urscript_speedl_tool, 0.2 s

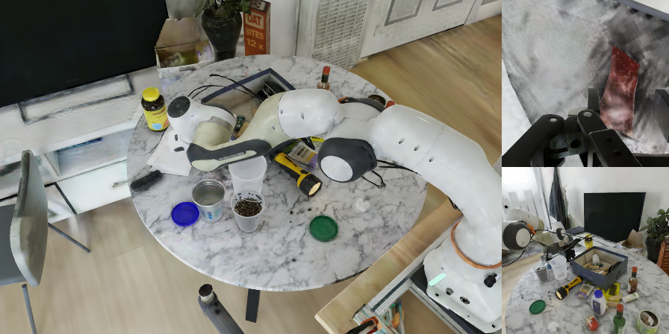R -126 1065 851, 19 96 23, 81 -2 -58, 45. Camera 1091, 0 79 61, 100 0 0

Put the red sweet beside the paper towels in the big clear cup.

speedl(in_tool([0.005, 0.001, 0.030, 0.00, 0.00, 0.00]), a=5)
rq_move(125)
